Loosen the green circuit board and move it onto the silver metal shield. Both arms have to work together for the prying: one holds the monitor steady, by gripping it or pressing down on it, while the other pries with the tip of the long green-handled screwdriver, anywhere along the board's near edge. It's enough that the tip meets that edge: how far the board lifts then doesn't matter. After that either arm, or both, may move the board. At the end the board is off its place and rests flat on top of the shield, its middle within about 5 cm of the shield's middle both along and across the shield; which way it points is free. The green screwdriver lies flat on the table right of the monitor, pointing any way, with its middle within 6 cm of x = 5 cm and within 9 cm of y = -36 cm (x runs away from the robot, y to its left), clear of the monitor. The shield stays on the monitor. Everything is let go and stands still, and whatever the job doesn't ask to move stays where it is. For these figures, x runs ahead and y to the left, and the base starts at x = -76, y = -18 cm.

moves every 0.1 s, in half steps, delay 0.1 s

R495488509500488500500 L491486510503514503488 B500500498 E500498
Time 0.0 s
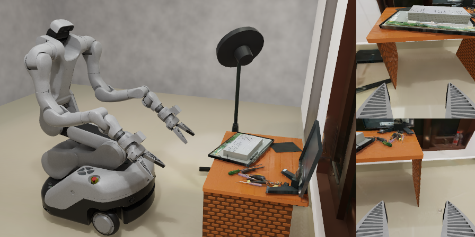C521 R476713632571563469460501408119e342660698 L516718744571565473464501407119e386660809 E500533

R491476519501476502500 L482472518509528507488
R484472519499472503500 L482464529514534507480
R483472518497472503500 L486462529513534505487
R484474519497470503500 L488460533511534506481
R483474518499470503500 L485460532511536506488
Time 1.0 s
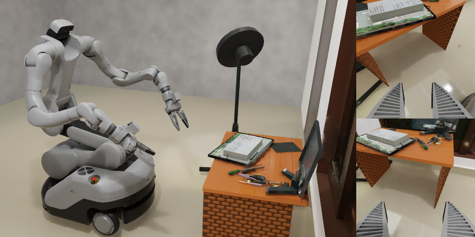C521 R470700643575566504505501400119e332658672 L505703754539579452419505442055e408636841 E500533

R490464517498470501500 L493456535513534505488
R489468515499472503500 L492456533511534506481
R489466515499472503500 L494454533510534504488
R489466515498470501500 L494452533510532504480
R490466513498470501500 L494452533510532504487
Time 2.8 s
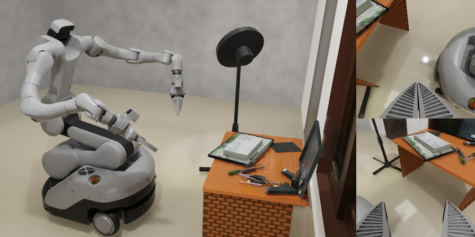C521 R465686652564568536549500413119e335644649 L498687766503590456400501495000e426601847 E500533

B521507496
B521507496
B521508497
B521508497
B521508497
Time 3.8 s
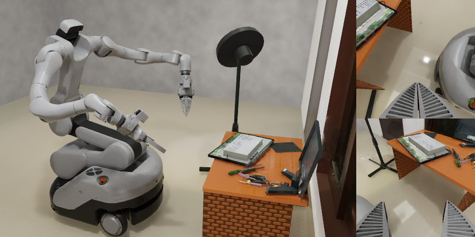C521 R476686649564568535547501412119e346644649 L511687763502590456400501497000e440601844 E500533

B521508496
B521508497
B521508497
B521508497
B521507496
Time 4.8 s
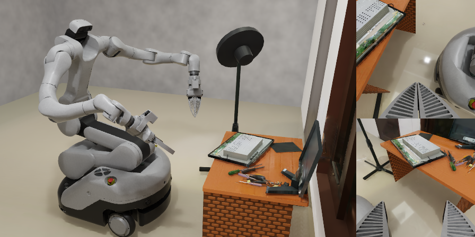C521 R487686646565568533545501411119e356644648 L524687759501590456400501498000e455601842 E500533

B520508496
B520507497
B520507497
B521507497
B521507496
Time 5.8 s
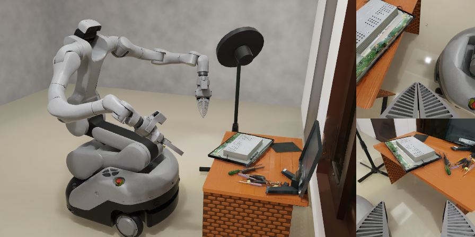C521 R498686642566568532544501410119e368644647 L537687755500590456400501500000e469601839 E500533

B521507497
B521507497
B521507497
B521508496
B521508496
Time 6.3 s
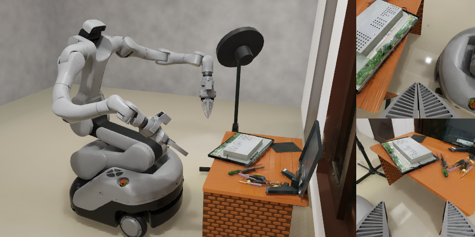C521 R503686641566568532543501410119e373644647 L544687753500590456400501501000e477601838 E500533

B521508496
B521508496
B521507496
B521507496
B521507496
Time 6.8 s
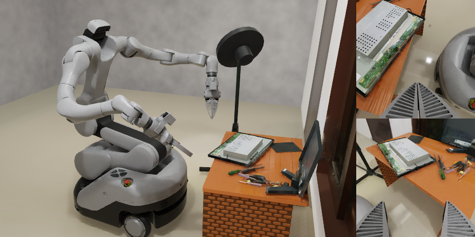C521 R509686639566568531542501409119e378644646 L550687751500590456400501502000e484601836 E500533

B521508497
B521508497
B520508496
B520508496
B520507496
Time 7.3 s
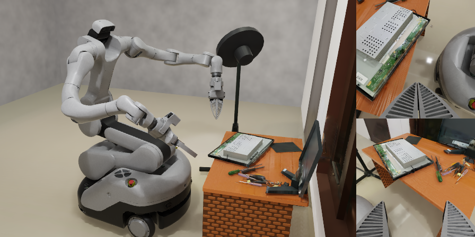C521 R514686637566568530541501409119e384644646 L556687749499590456400501503000e491601835 E500533

B521507497
B521507497
B521508497
B521508496
B521508496
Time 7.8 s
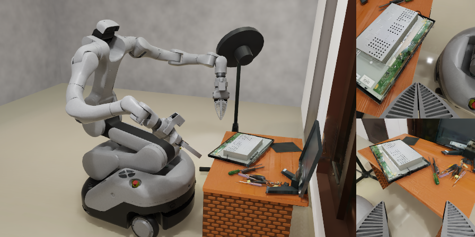C521 R519686635567568530540501409119e389644645 L562687747499590456400501504000e498601833 E500533

B521508496
B521507496
B521507496
B521507496
B521508497
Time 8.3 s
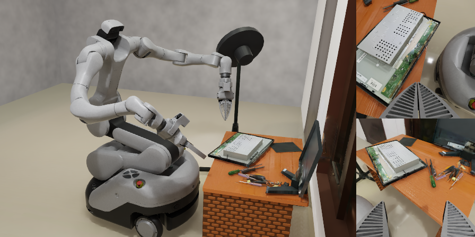C521 R524686633567568529540501408119e394644644 L569687744498590456400501505000e505601831 E500533

B521508497
B521508496
B521508496
B521507496
B520507496
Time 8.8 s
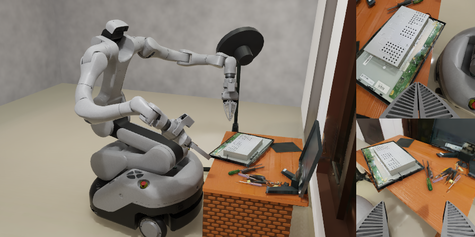C521 R529686632567568529539501408119e399644644 L574687742498590456400501506000e511601830 E500533

B520507497
B520508497
B521508496
B521508496
B521508496
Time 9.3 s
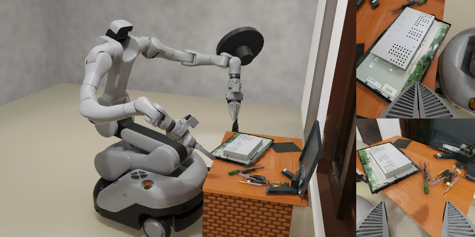C521 R535686630567568528538501407119e405644643 L581687740498590456400501507000e519601828 E500533

B521508496
B521507497
B521507496
B521507496
B521508496
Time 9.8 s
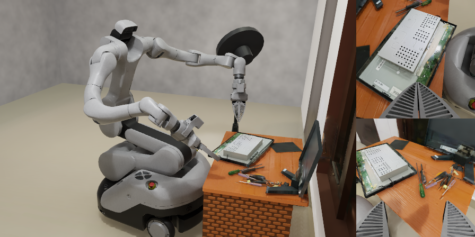C521 R540686628568568527537501407119e410644642 L587687737497590456400501508000e525601826 E500533

B521508496
B521508497
B521508497
B520508496
B516506497
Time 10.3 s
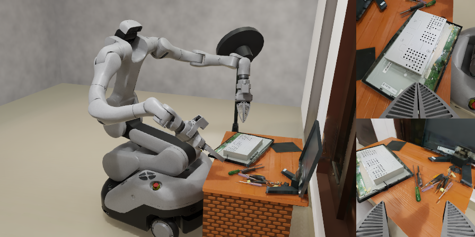C521 R545686626568568527536501407119e415644641 L594687735497590456400501508000e532601824 E500533

B511505498
B506503499
hold
hold
hold
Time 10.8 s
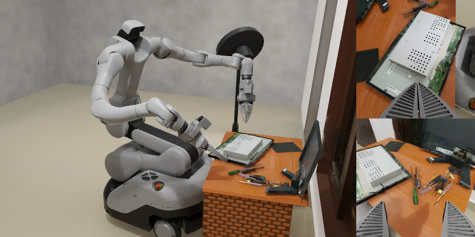C521 R547686625568568527536501407119e419645641 L596687734497590456400501509000e536601823 E500533

hold
R518522508501494495464
R539544514504490491464
R547552516506490490483
R536532509502494492505
R530524508502494492465
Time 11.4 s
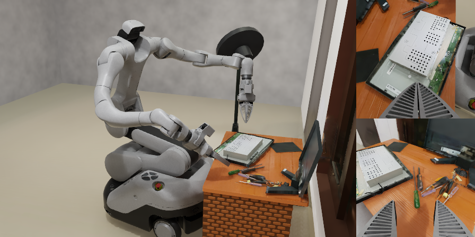C521 R553694627569564532541501409081e423646643 L596687734497590456400501509000e536601823 E500533

R530526508503494494464
R527526507501494495481
R525516506500496496500
R517514506500496496500
R515512505
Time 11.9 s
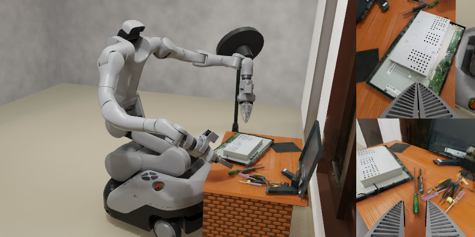C521 R559700629571560537545501411044e429647646 L596687734497590456400501509000e536601823 E500533

R512510505501498497500
R511508503
R509508504501498497500e508494493
R509508504e508492493
R509502495499498498500
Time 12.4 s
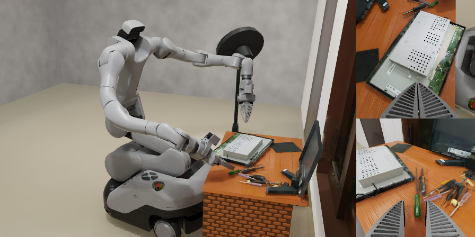C521 R561703631571559538547501412044e431646646 L596687734497590456400501509000e536601823 E500533

R508502498
R507500500
R504500502
R502500503
hold
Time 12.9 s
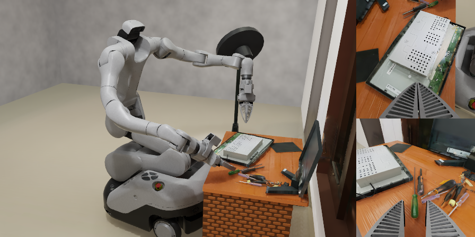C521 R562703630571559539547501412044e433646646 L596687734497590456400501509000e536601823 E500533

hold
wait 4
R508514505
R513524506
R515522505
R513516502
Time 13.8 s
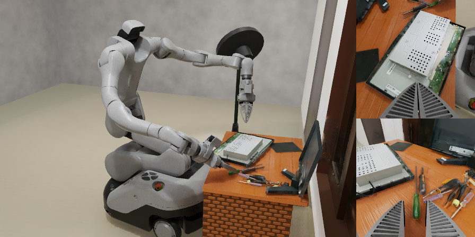C521 R563707632571559539548501412044e434646647 L596687734497590456400501509000e536601823 E500533

R507510500
R506508499
R506510499
R506510499
R506508499
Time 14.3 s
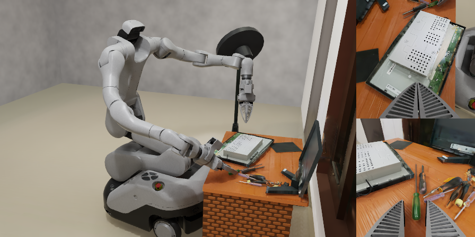C521 R565710632571559539548501412044e437646648 L596687734497590456400501509000e536601823 E500533

R506508499
R506508499
R505508497
R502504496501500497460
R501500497500500500460
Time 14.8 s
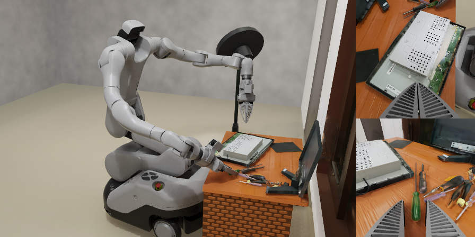C521 R566712633571559539548501412035e438646649 L596687734497590456400501509000e536601823 E500533

R500500500500500500475 B500500500
R500500500500500500483
R501500502500500500483
R500500500500500500483
hold
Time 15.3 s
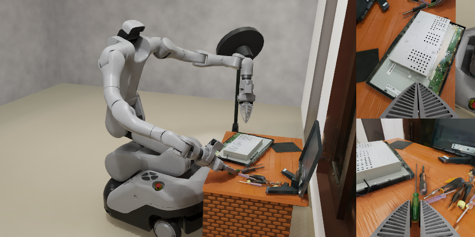C521 R566711633571558539548500412017e437646648 L596687734497590456400501509000e536601823 E500533

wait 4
R491472501 L500514500
R483444503501502502490 L500528500503502501500
R481434504 L500536500503504501500
R471446522505504504490 L503534501e508490490
R466450536508508505490 L503538501502504499500e511486491
R467468535506506506490 L514520504
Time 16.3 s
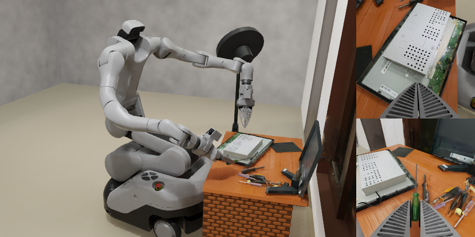C521 R562696637572558538545503411017e428648647 L595696734495590458401500512000e537601821 E500533

R464484545507508508490 L511518498499504498500
R462486553510512508490 L503528498
R454492567512510509490 L502532499500504500500
R467498547508506505490 L501524502e508490490
R470498548509508507490 L499526503503502501500e510486489
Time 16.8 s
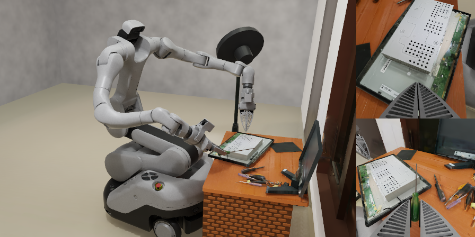C521 R554693648571560537538511408017e417652651 L595703734493590458401499515000e538602819 E500533

R465494555512512509490 L514512501
R457494569515514510490 L511520498501502497500
R466498553511510507490 L503520498
R465498555511510507490 L503516501
R465492558512514509490 L501512502
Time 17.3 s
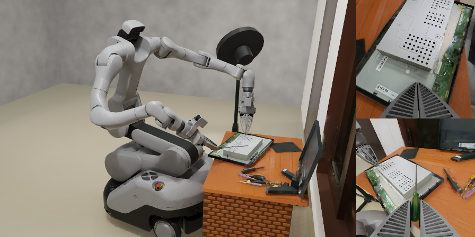C521 R546691659571562534527521406017e412656659 L597706733494591458401501516000e539601817 E500533

R459492573516514511490 L499514503e506490494
R470494555511510507490 L499512503e506488494
R469492553511510507490 L512494500
R500500500500500500490 L500500500
R500500500500500500490 L500500500
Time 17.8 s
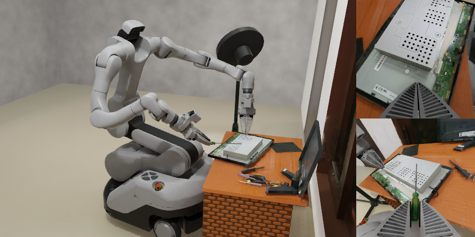C521 R540690671570563533518530406017e410660669 L597707733494591458401501516000e540601816 E500533

R498498492
R496496505 L502504503
L502504503
L500504504
L499502503
L501502502
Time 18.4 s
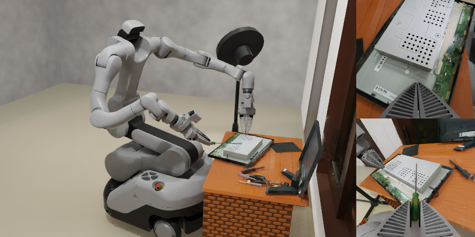C521 R540690670570563532517529406017e410660669 L596707733494591458401501516000e540601816 E500533

hold
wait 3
R486494527506506503490
R470490552511512507490
R461490572515514510490
R466498541509514511490e465490476
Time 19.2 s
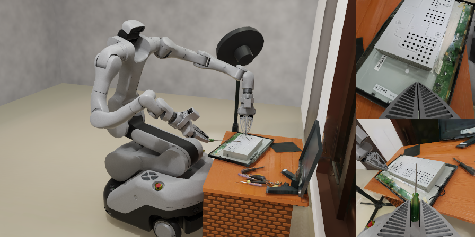C521 R537687677571563532511535407017e409661672 L597707733494591459401501516000e540601816 E500533

R458496548512516512490e466496494
R456492556513518513490
R458490562514518512490 Le505486497
R473494544511512507490 Le505484497
R474500543510510506490e464498517 L508488498
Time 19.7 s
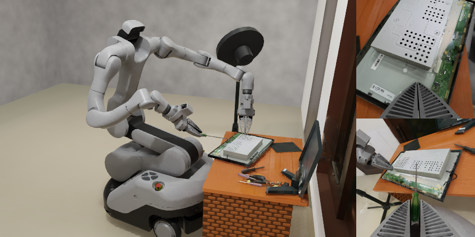C521 R528685689569566530496544410017e403661675 L597708734494591459401501516000e540600816 E500533

R469502553511512507490e446494511 L499500498
R468506552510512508490 L494506501
R467516547509510507490 L494506501
R470520548508508505490e442488511
R472520542506506503490e439482494 L501500497
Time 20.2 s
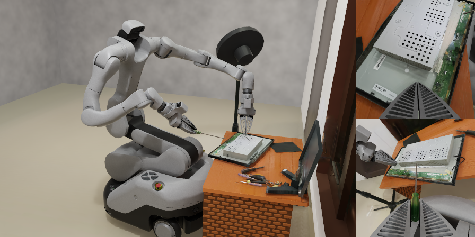C521 R522686700568567529487550414017e394660681 L597708734494591459401501516000e540599816 E500533

R476522526
R480524521502502503490 L499502498e505488497
R483520519 Le505486497
R489514513e473488493 L509494499
R492510514e475488489
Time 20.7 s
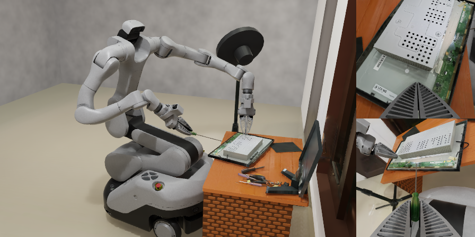C521 R517691707567568529484552416017e385658682 L597708733494591459401501516000e541598816 E500533

R492510507 L497506502
R492508507 L497506502
R495508508
R495508508501502502490
R496506505
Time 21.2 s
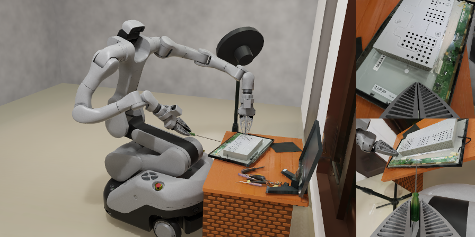C521 R515693709567568529484552416017e381656682 L596708733494591459401501516000e541598816 E500533

hold
L501502502
hold
L500504500
Le504490495
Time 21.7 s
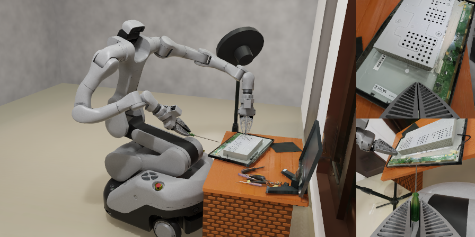C521 R515694709567568529483552416017e381656682 L597708733494591459401501516000e541597816 E500533

Le504490495
hold
hold
L496506505
L498504504
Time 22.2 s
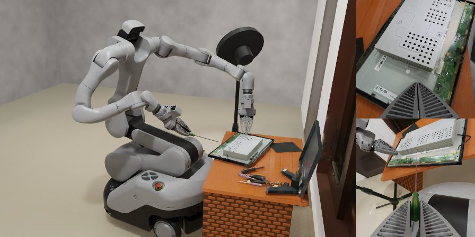C521 R515694709567568529483552416017e380656682 L597708733494591458401501516000e541596815 E500533

hold
hold
hold
R504508500 L502502499
R509516499
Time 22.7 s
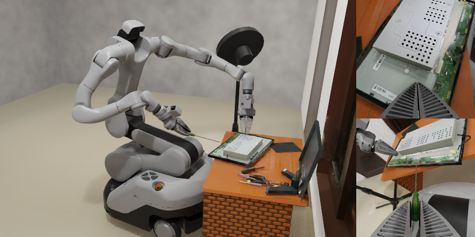C521 R515694709567568529483552416017e380656682 L597709733494591459401501516000e541596815 E500533

R510520497 L500502500
R511518496 L499504498
R510514497 L499504498
R507512496 L499506498
R508508498 L499506498
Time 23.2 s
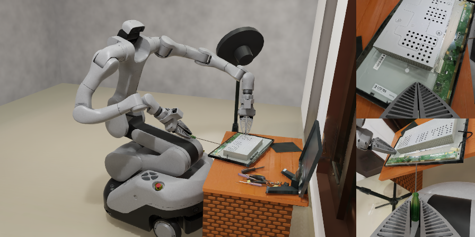C521 R517698709567568529484552416017e381657682 L597709733494591459401501516000e541596815 E500533

R508508498 L500504500
R509506495 L500504500
R510506494 L500504500
R511504496 L500504500
R513504495 L500504500
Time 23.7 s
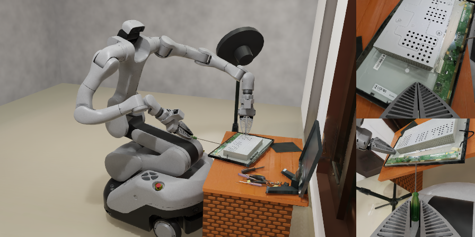C521 R519699710567568529483552416017e383657682 L597709733494591458401501516000e541596815 E500533

R511504496 L500504500
R511504496 L498504501
R508502493 L498504501
R505502492 L498504501e504492495
R503502494 L497504499e504492495
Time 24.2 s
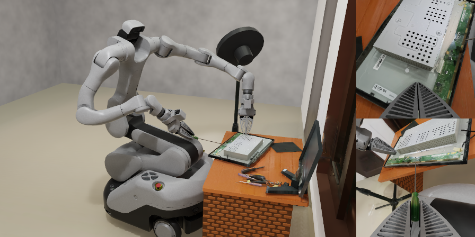C521 R520699710567568530484553416017e384658682 L597709733494591458401501516000e541596815 E500533

R503502494
R503502494 L498504501
R503502494 L498504501
R503502494 L497504499
R503502494 L497504499
R501502495 L496504500
R501502495 L497504502
R501502495 L498504501
R501502495 L497504499
R501502495 L496504500
R487496489499500498490 L496504500
R472490484498498497490 L498504501
R475480466494492497490 L497504499
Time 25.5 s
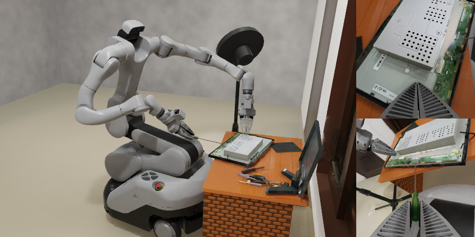C521 R519698708568567529485552416017e384657681 L597709733495591458401501516000e542595815 E500533

R482470453491488496490 L497504499
R495468445490484494490 L496504500
R503472442489482493490 L496504500
R507476440489484493490 L498504501
R506488436489484493490e503466422 L497494499
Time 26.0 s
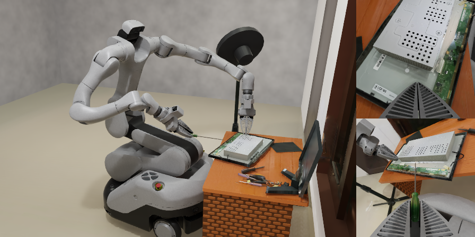C521 R518689694569565532498546411017e382652666 L597709733495591458401501516000e542595815 E500533

R508500428487482494490e501458418 L497484499
R511502424487484494490 L498480501
R514504425487486494490 L497478499
R516510425486484492490 L495476496
R517512423486484492490 L494476494500502500500
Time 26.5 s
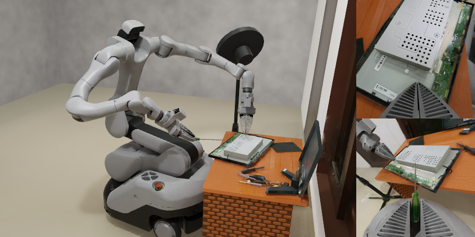C521 R521689680568564536513537408017e383645652 L596706734494591459401501516000e541594816 E500533

R516512425488484491490 L491478493501504502500
R518510424488484491490 L489480493503504501500
R519508422488484491490 L490484492503504498500
R522504420488484491490 L486486492503506498514
R525504420486484492490 L487486494504506500509
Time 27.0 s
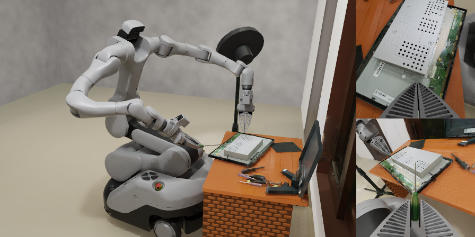C521 R524692662567562540530526408017e385637641 L594701731493592460402501519001e542592816 E500533

R527500419485484490490 L486486492504506500507
R530496417487486489490 L484486489503506498507
R531498419488486488490 L480488486505508497507e507482491
R532498421488486488490 L482490490506508499505e508480490
R533500422489488490490 L490476478503508498509
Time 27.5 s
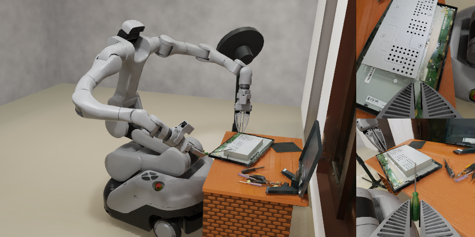C521 R530695643566562543546513412017e395635635 L589699730492594466403501526013e542589815 E500533

R534504424490488492490 L480482477505508497509
R531504435493490492490 L477490481505508497506
R532508437493494492490 L475492482506510499509
R528520437494494494490 L474494480508510498509
R525518448497496495490 L478492478505510497506
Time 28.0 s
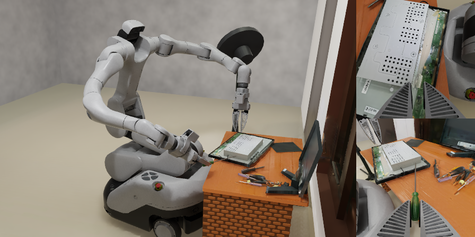C521 R534701627564562545554505416017e409637634 L583697725491595471406501533028e544587812 E500533

R527516447497496495490 L475494478505510497509
R527526443497496495490 L475496478506510499508
R526518450497496495490 L478496478506508499505e511482475
R520510474 L476496475505510497500e512478470
R513512490 L477486460504512495500
